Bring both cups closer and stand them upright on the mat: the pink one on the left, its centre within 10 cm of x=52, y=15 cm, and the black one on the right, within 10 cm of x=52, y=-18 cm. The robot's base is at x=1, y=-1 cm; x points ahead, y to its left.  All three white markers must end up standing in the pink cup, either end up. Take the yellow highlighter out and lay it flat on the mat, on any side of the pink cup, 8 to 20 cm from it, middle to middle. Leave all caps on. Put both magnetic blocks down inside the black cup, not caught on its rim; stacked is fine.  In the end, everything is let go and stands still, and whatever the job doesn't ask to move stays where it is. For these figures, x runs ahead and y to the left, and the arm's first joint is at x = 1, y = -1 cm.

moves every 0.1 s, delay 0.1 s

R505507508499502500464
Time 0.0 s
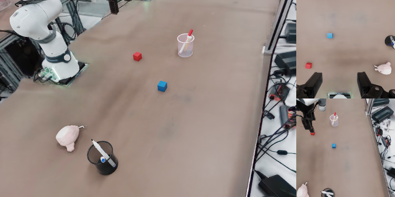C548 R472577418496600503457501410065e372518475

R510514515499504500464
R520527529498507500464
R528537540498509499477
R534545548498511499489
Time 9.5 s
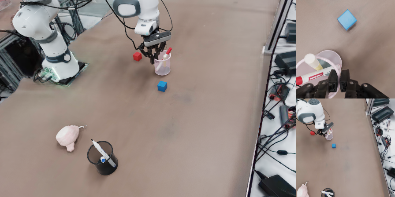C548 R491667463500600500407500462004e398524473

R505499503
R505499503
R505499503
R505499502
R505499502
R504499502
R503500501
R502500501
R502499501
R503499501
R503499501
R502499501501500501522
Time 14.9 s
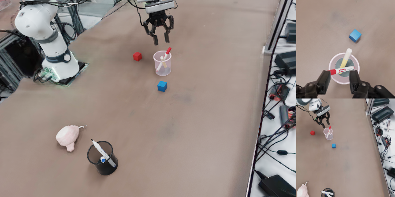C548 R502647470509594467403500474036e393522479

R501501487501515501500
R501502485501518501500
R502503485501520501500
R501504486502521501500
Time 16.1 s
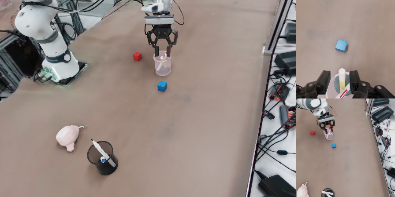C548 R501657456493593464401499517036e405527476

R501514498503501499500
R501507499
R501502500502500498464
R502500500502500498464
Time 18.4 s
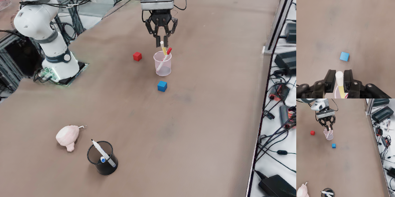C548 R501634447496595468402502519015e393522476

R460514477534498496490
R459525475537498494490
R460528477537498493490
R463526480537498492490
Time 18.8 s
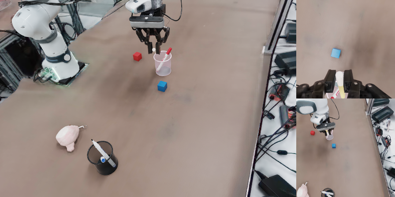C548 R491638438498600501402498520015e388521472

R468529483536498491490
R471534485536498491490
R478538489531497493490
R485539492527497494490
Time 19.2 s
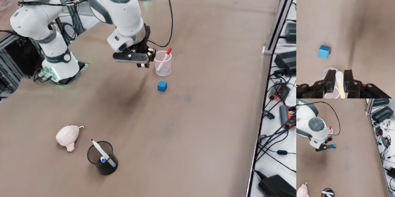C548 R479647430506593535402499520015e389522465

R496536497520497495490
R504533500516497495490
R508531503511498495490
R510529504509498496490
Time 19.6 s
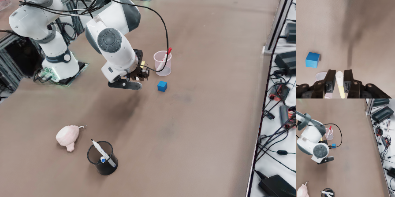C548 R473661427508586551402497519015e398528457

R510529505507498496490
R511529504505498495490
R512531503503499495490
R512533503502499495490
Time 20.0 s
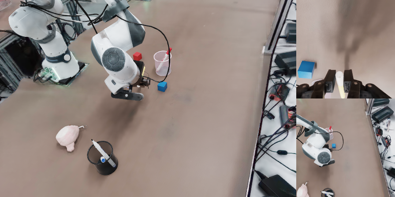C548 R472671427507583555402496518015e405533452

R512528503502499495490
R512523503503499495490
R512516502503499495490
R513511502502499495490
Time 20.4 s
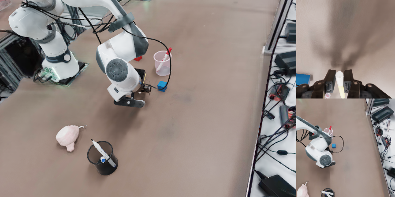C548 R472681427507583555402496518015e410537449

R513505502502500494490
R513500503502500494490
R512498503502500495490
R511498503502499495490
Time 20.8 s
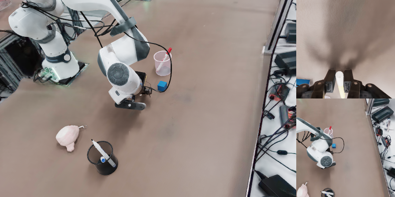C548 R472684427507583556402496518015e411539448

R511498503502499495490
R511498503502499495490
R510498503502499495490
R510498503502499495490
R508498503502500496490
R508498502501500496490
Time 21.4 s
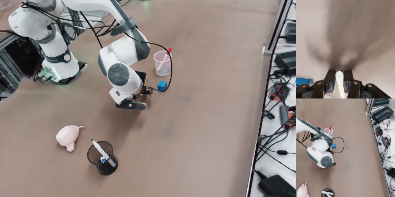C548 R473684427508583556402497518015e412539448

R507498502501500497490
R507498502501500497490
R507498502501500497490
R507498502501500497490
R507498502501500497490
R507498502501500497490
R505498502
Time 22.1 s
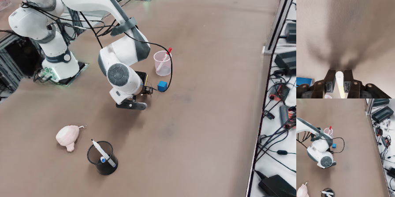C548 R474684427509582556402498518015e412539448

R503499501
hold
hold
hold
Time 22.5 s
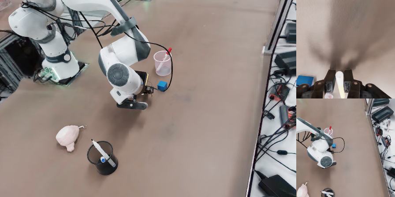C548 R475683428510582556402500518015e412539448

R501499500501500499518
R501499500501500500518
R500500500500500500518
R500500501500500500511
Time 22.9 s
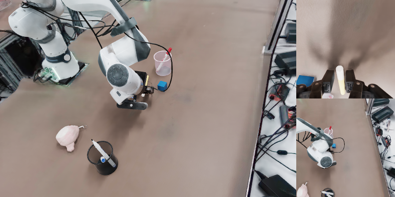C548 R475683428510582557402500518026e412539448

hold
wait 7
R499488497
R498477493
R492465478498498499500
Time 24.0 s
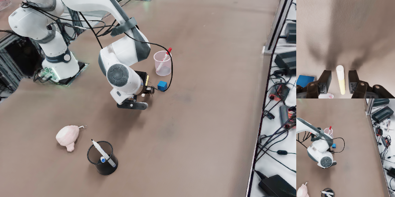C548 R476683427511582556402500518033e411539448

R484454465495496499500
R472450449491492498500
R463450440488489498500
R459453436487488498500
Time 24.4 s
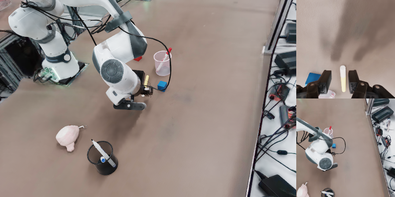C548 R473675416511585551401504515033e407536448

R458457435487487498500
R458459435487486499500
R459461435486486500500
R459461435486486501500
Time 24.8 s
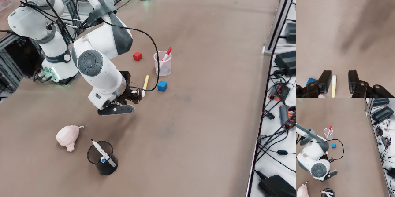C548 R463665395510591539401510502033e400532448

R460461435486486501500
R460461435486486501500
R460461434486486501500
R460461433486486502500
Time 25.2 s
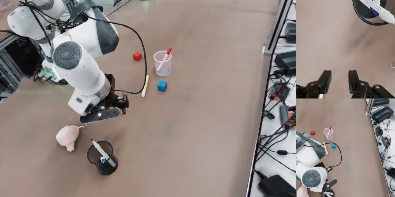C548 R453656374507596526401511488033e396530447

R461461432485486503500
R461461432485486503500
R462462431485486504500
R465474436486487504500
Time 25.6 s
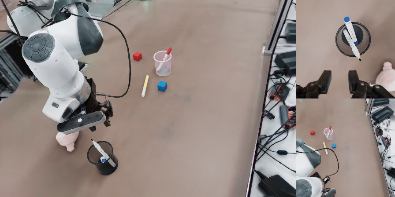C548 R442647354505599513404508474033e393530445

R467486440487488504500
R477507458491492504500
R484523474494495505500
R491522485497497505500
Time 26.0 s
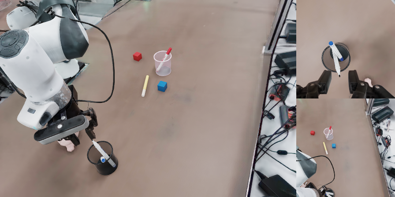C548 R434643340504600503407505464033e392531443

R495515491498498505500
R496504494498498504500
R497496495498499503500
R497493495498499503500
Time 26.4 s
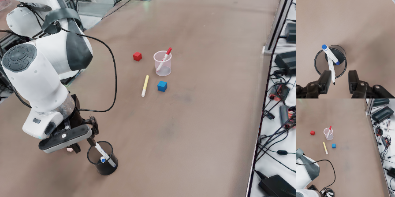C548 R433649338502600502407503463033e394533441

R497493495498499503500
R496494495498499503500
R496494496498499503500
R496494496498499503500
R496494496498499503500
R496494496499499503500
R496494496499499503500
R497494497
R496495497
